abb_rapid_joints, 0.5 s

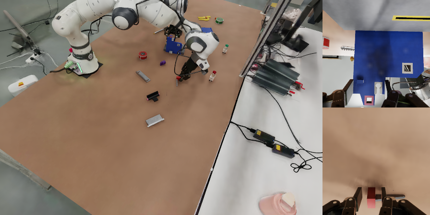R joints 16 60 10 -63 -10 97 -1, 607 -291 20, -35 -20 -92, 48 -88 1, 38. L joints -17 36 -31 -123 -141 133 -1, 399 -48 117, 25 -94 -23, 97 26 -2, 55. Camera 859 -1163 863, -24 55 -80, 88 47 6
T_ROB_R: MoveAbsJ [15.5,59.6,10.3,-62.6,-10.5,97.3,-1.3], vmax, fine, tool0;
T_ROB_R: g_MoveTo 37.8;
T_ROB_L: MoveAbsJ [-16.6,36.3,-30.7,-123.4,-141.2,133.4,-1.0], vmax, fine, tool0;
T_ROB_L: g_MoveTo 55.1;

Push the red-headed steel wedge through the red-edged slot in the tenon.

T_ROB_R: MoveAbsJ [14.9,57.9,10.5,-65.3,-10.0,98.0,-0.8], vmax, fine, tool0;
T_ROB_R: g_MoveTo 37.7;
T_ROB_L: g_MoveTo 14.6;
